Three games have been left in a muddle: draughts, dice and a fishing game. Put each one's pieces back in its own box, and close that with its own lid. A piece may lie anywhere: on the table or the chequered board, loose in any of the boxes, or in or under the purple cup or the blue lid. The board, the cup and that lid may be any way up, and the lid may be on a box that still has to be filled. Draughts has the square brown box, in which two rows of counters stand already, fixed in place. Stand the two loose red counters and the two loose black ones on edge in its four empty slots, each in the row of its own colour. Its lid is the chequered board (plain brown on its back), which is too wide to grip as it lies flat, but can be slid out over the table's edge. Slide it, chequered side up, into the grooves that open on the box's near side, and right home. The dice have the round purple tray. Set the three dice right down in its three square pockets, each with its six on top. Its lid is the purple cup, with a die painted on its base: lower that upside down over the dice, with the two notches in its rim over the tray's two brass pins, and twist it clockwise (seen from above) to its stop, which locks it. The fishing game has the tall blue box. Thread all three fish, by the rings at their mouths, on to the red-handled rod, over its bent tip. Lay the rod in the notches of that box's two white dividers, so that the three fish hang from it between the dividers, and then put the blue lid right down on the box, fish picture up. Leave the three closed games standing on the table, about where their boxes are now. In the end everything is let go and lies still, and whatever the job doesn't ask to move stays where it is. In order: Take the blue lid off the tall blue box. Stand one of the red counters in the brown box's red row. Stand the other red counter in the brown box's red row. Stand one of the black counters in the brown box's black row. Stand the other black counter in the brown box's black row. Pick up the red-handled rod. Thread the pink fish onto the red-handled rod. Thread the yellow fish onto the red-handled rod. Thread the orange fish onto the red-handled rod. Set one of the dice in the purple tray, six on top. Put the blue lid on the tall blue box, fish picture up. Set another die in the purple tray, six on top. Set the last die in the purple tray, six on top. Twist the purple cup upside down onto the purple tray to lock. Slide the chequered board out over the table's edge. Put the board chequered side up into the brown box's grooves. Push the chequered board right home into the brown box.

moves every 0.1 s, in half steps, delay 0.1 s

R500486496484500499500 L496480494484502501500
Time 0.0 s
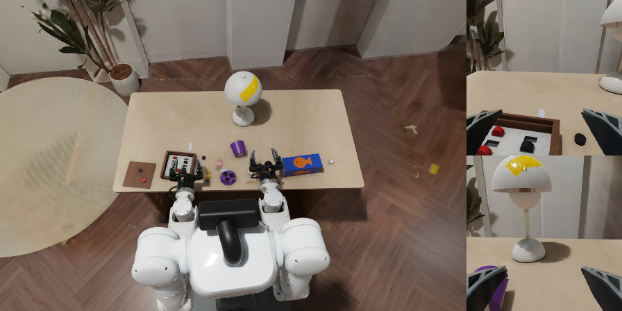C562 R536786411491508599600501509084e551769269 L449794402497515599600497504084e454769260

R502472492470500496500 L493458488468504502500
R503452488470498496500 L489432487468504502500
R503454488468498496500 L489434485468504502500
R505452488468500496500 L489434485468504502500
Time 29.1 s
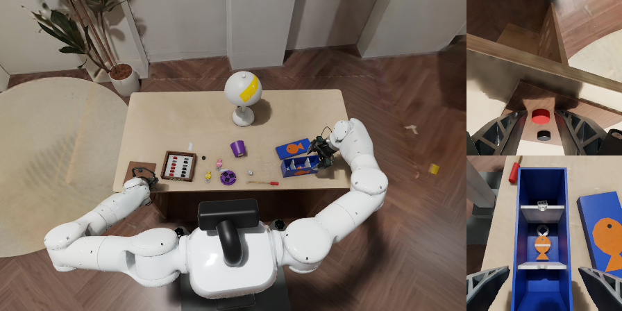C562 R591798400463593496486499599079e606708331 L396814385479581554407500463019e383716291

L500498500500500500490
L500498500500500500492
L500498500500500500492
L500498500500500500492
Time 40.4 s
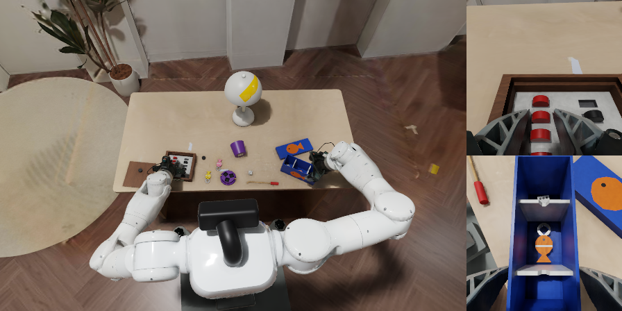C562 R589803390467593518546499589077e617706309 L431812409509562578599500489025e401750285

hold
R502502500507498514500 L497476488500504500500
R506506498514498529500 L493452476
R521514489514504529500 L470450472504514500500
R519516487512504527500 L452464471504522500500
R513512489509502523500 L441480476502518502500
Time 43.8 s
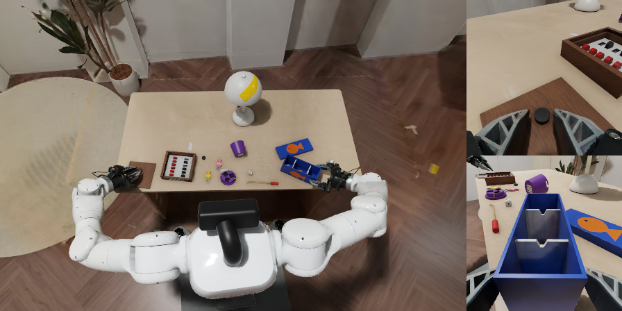C562 R593806389420543541545499589077e610725315 L389810396550556565579500439025e392737293

L504506502500502500506
L506512504500502502506
L506514506
L504510506
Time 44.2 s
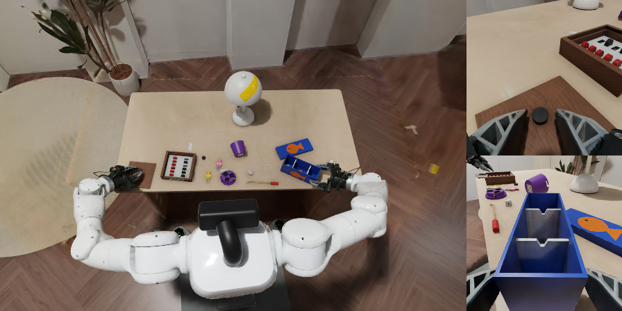C562 R593806389420543541545499589077e610725315 L390811397551557565578501438030e392738294

L504510506
L504512506
L502512506
L500506504
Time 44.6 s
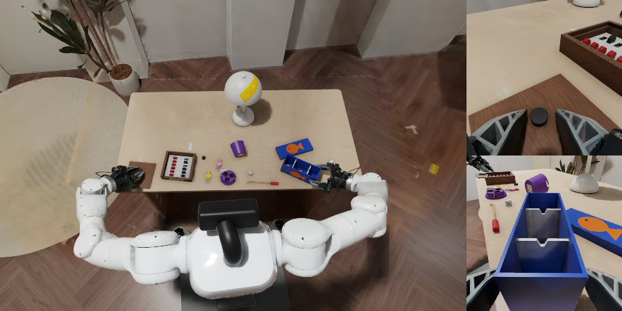C562 R593806389420544541545499589077e610725315 L391814398551557565579501438030e394739295

hold
hold
hold
L500498500500500500479
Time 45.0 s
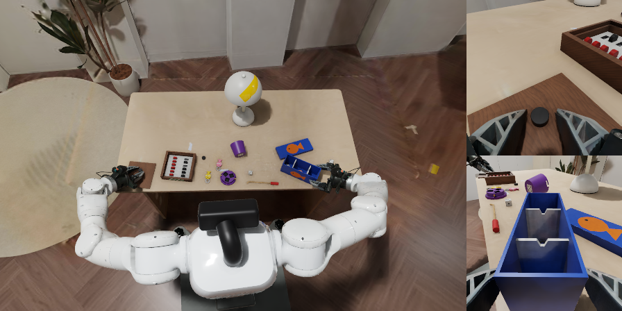C562 R593806389420544541545499589077e610725315 L390814398551557565579501438030e394739296

L500498500500500500479
L500498500500500500488
L498500500500500500492
L498500500500500500492
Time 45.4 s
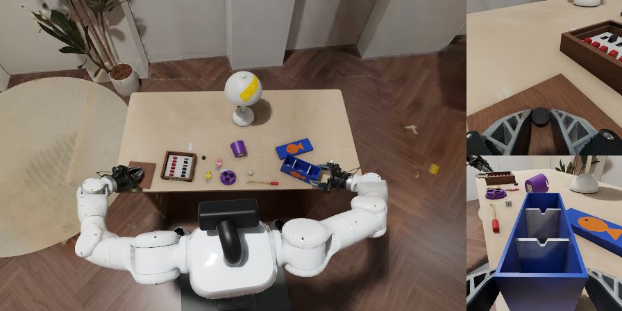C562 R593806389420544541545499589077e610725315 L391814398551557565578501438018e394739296

L498500500500500500492
hold
hold
R500498500500500500471
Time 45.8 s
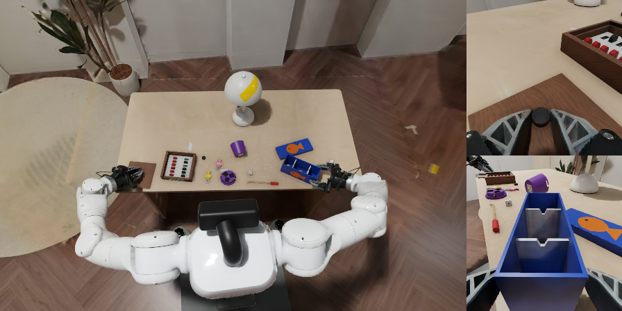C562 R593806389420544541545499589077e610725315 L390814398551557565579501438018e394739296

R500498500500500500471
R500500500500500500483
R500500502500500500489
R500500502500500500489
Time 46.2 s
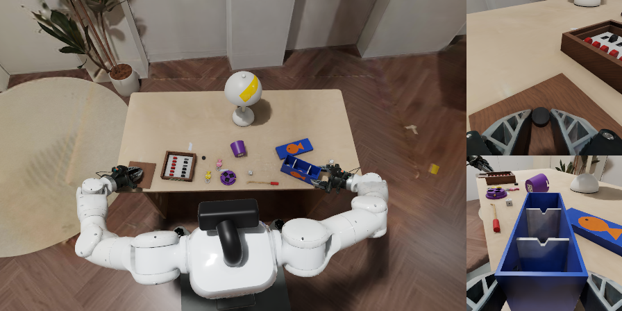C562 R593806388420544541545499589060e610725315 L390814398551557565579501438018e394739296

R500500500500500500489
R498500500
hold
hold
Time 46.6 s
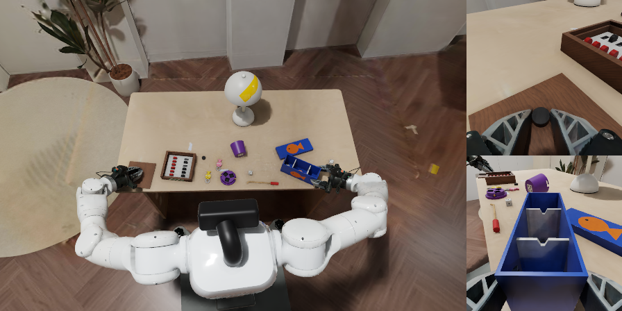C562 R593806388420544541545499589060e611724314 L390814398551557565578501438018e393739296

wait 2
R500474500502502498490 L502476500502504502490
R500448500504504496490 L502452500502508506490
R494442504511512487490 L506452500505518514490
R480454505517516477490 L514466501509526521490
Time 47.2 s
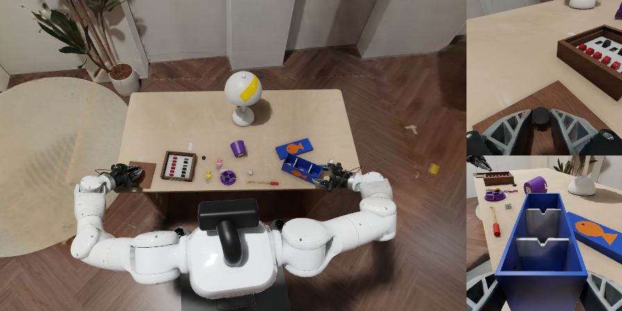C562 R594800389426548547550493586060e615716308 L391807398552558562574506433018e392736294

R460464500521516477490 L524478501511530523490
R452472499521516477490 L526480504511530525490
R448480497519516477490 L528484504511530525490
R450482499519518477490 L528484506511530523490
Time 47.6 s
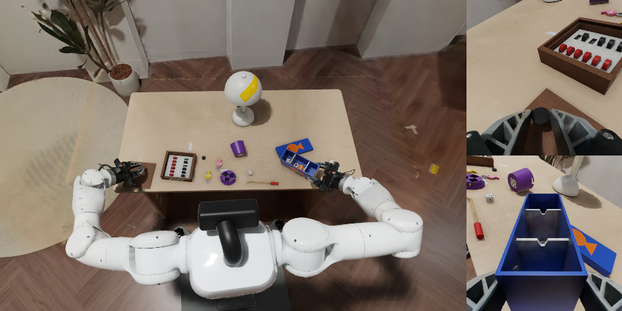C562 R587795389446553565558468575060e620704295 L397804398555564554552524418018e390733295

R448488499519518477490 L528486504511528523490
R448494495517516477490 L530486504511528523490
R448496493517516477490 L530488504511530523490
R450496495517518477490 L530488506511530523490
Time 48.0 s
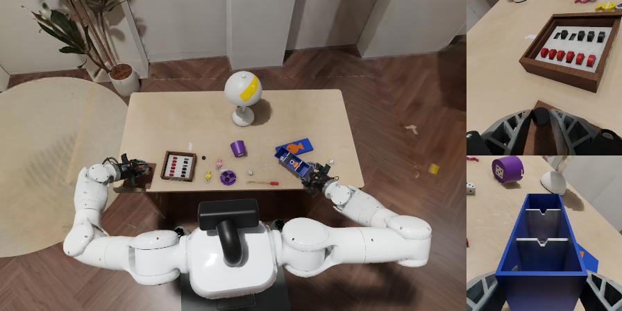C562 R580794390464552577559449563060e621701292 L402803398554569548532536412018e389731296

R450498495517518477490 L530488506511530523490
R448500495517516477490 L530488504511530523490
R448500495517516477490 L530490504511528523490
R446498495517516477490 L532490506511528523490
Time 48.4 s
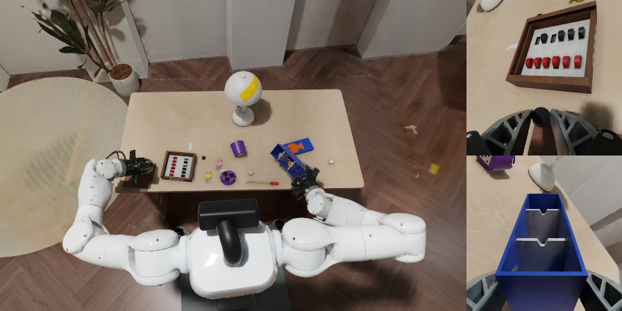C562 R571794390488545589554428544060e619708298 L409802399551576540502546411018e389730298

R446496495517516477490 L532492504509530523490
R448496495517516477490 L532490506511530523490
R466500496509508487490 L536492504511530523490
R482504497 L538494504511530523490
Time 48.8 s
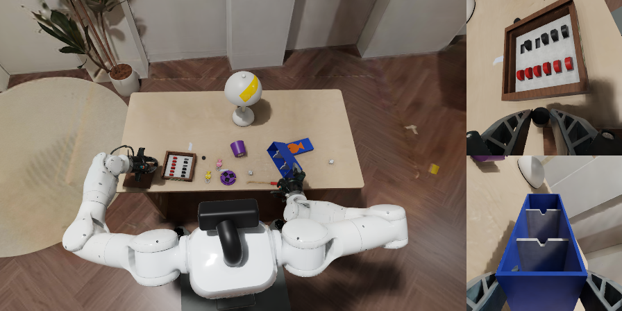C562 R563793389501537593547418532060e617716305 L414801399545582535475549417018e389729299

Re500506492 L538494506511530521490
Re500506492 L538494506511530521490
L536494504511530523490
L536494504509532523490
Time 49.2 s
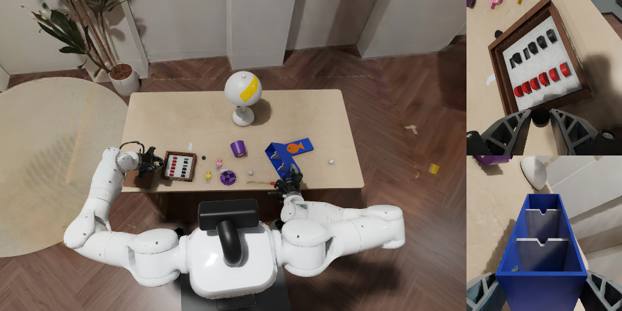C562 R563793389501538593547418533060e617717305 L420800400538586533453549427018e390729301

R502496502 L538496504509532521490e509512513
L536496504511530521490
L536496504511528521490
L536498502509530521490
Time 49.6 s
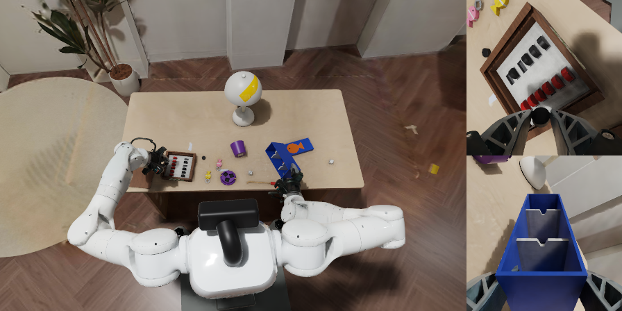C562 R564793389502537593547418532060e617717305 L426800401530590531428542445018e391731304

L540498502509532521490
L536500504511530523490
L536502504511530523490
L538502502509530521490
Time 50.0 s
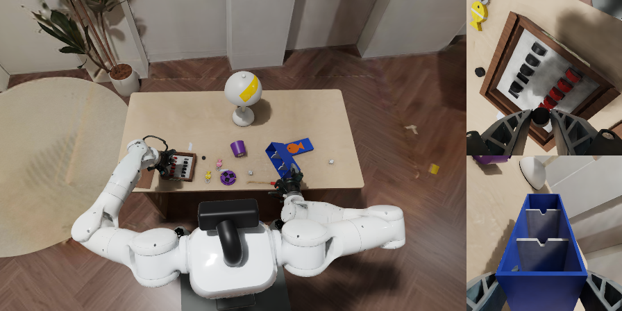C562 R564793389501537593547418532060e617717305 L432801402521593531413533462018e393732306

L538500502509530521490
L536502502511530523490
L536506502511532523490
L538508500509532521490
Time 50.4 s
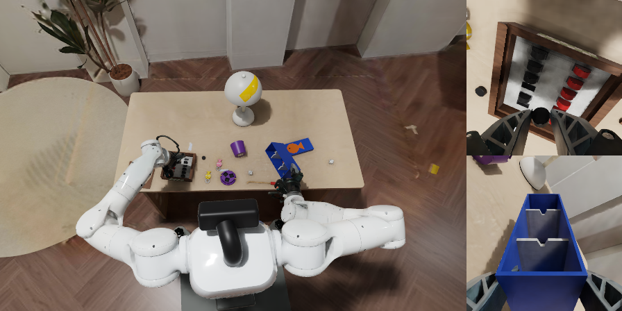C562 R564793389501537593547418532060e617717305 L438802402511593535402517487018e395733309

L534510502509530521490
L532512502509528521490e505492518
L522510499503518512490e499484516
L510510499502510506490
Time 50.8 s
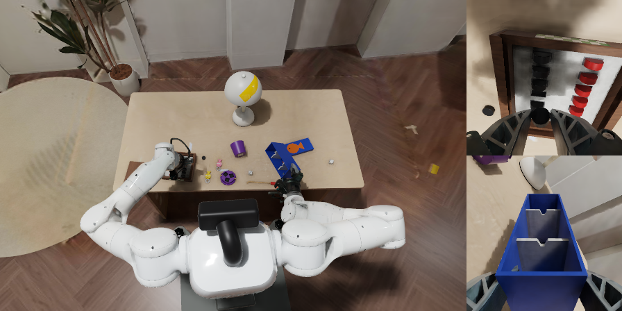C562 R564793389501537593547418532060e617717305 L443804402506593537400506503018e396734312

L502512502504506504490
L504516498502506504490
L506518496500506504490
L504518496500506504490e500490508
